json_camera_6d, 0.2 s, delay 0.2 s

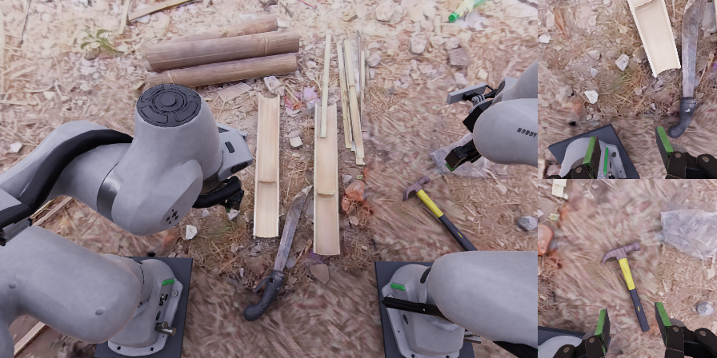R 468 -41 695, 7 40 91, 93 -37 9, 56. L -121 53 629, -3 40 92, 96 28 -8, 67. Camera 858, -2 -39 -92
{"right": {"position": [0.468, -0.041, 0.695], "rotation": [-0.373, -0.838, 0.399, 0.925, -0.368, 0.090], "gripper": 0.056}, "left": {"position": [-0.121, 0.053, 0.629], "rotation": [0.288, -0.874, 0.391, 0.957, 0.278, -0.084], "gripper": 0.067}}

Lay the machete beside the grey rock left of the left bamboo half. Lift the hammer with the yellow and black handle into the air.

{"right": {"position": [0.474, -0.021, 0.727], "rotation": [-0.433, -0.767, 0.473, 0.896, -0.425, 0.129], "gripper": 0.050}, "left": {"position": [-0.075, 0.092, 0.648], "rotation": [0.330, -0.820, 0.469, 0.942, 0.318, -0.107], "gripper": 0.065}}
